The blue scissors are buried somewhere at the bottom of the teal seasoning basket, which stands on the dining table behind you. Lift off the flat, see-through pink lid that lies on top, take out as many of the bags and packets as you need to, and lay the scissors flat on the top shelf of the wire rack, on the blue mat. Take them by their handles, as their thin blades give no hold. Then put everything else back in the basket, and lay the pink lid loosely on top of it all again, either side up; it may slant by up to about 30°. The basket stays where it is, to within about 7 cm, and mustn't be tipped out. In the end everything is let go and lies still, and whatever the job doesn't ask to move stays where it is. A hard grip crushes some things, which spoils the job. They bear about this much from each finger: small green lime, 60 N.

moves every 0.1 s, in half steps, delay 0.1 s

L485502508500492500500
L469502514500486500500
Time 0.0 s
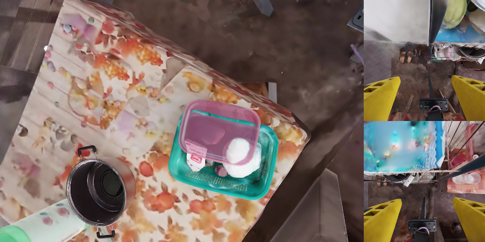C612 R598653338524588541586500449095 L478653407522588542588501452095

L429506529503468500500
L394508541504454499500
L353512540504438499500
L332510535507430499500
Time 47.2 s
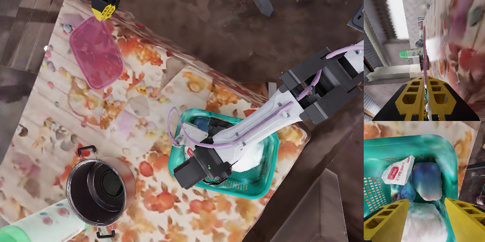C612 R446713213467594507529503596067 L354710297456506410504600505002

R488498463489490499500
R483494445483484499500
R485490435479480497500
R488490430479478497500
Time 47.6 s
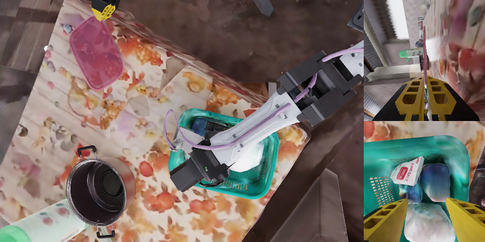C612 R444712208467594500526509596070 L354710297456506410504600505002

R496492442483480496500
R502498455488482495500
R510502472493488495500
R509504484497492497500
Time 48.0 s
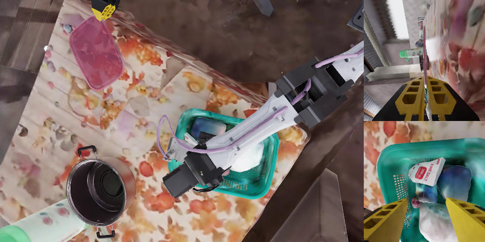C612 R441710200467594489519518597070 L354710297456506410504600505002

R509506489500494497500
R508506491
R506504492
R506504492
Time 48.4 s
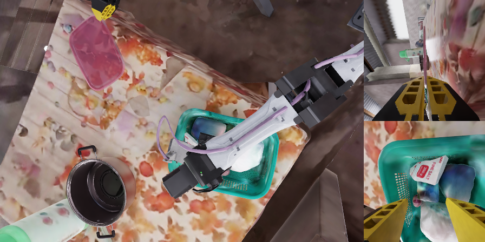C612 R441710199469594488518519597070 L354710297456506410504600505002

R505504493
R503502495
hold
hold
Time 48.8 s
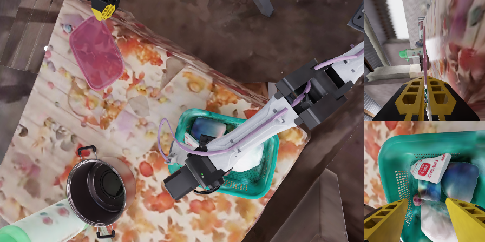C612 R442711198469594487516518597070 L354710297456506410504600505002

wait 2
R501506501499498499500
R503512500499496496500
R504528499498494491500
R506542497498494486500
R503554497498494486500
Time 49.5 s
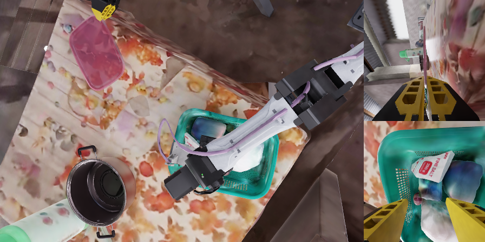C612 R443712197472595486514519597070 L354710297456506410504600505002

R502554496499494487500
R499540496499498490500
R493526493
R491514492
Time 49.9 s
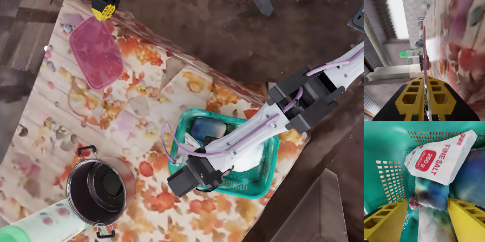C612 R444721195479597485512518598070 L354710297456506410504600505002

R492510491
R492514491
R492520494
R495524497
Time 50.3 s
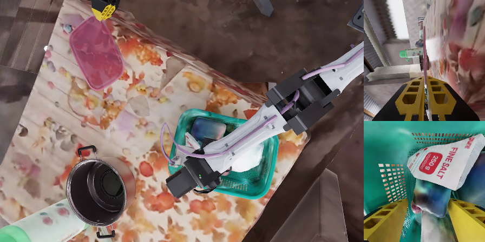C612 R443722193479596484512518598070 L354710297456506410504600505002

R497530500503504497500
R497530500
R497530503
R501528507
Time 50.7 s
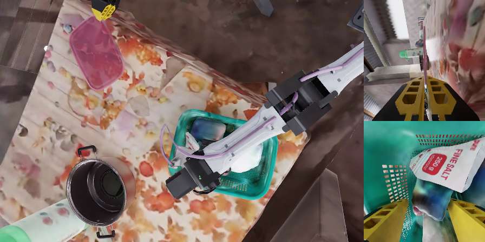C612 R442723192478596484511519598070 L354710297456506410504600505002

R501526507
R501526507
R501526507
R501526507
R501526507
R501524507
R501524507
R501524507504504499506
R501524507504504499506
R501524507508504500506
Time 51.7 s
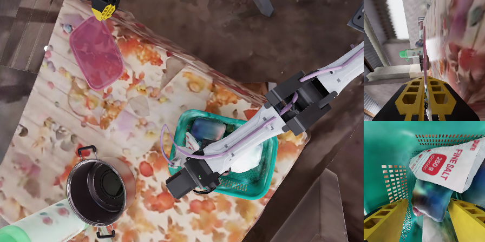C612 R442723192478596484512519598072 L354710297456506410504600505002

R501524504510504502500
R500524506514504506500
R500524506516506509500
R501524507518506508500
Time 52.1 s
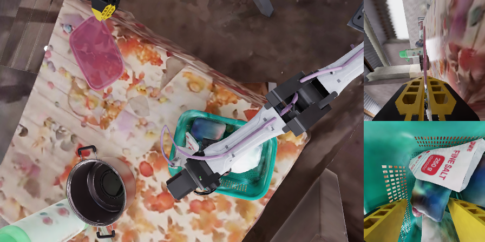C612 R441723193475596487512516598075 L354710297456506410504600505002

R503524506518506508500
R503526506515506505500
R503526506512504505500
R503526503510504502500
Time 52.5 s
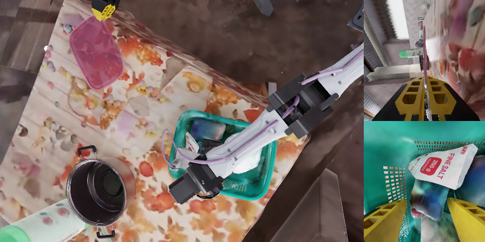C612 R441723193472596492513512598075 L354710297456506410504600505002

R504528502507504502500
R504526502507502502500
R504526502506502500500
R506526500
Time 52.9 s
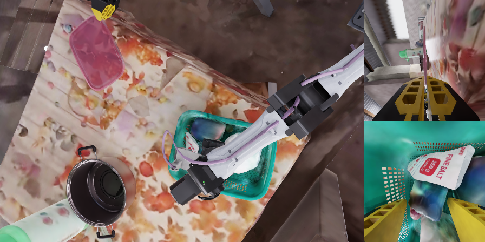C612 R441723194471595494513510599075 L354710297456506410504600505002

R506526500
R504524499
R504526499
R504524499504502499491
R504524499504502499491
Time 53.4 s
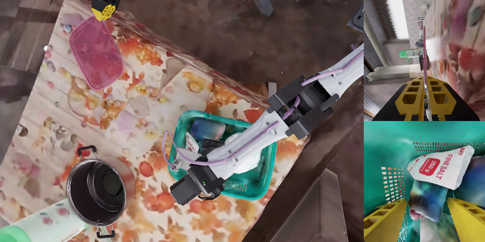C612 R441724194471595494513510599074 L354710297456506410504600505002

R504522499503504500494
R504516499
R504516499500506500500
R506516500499508499500
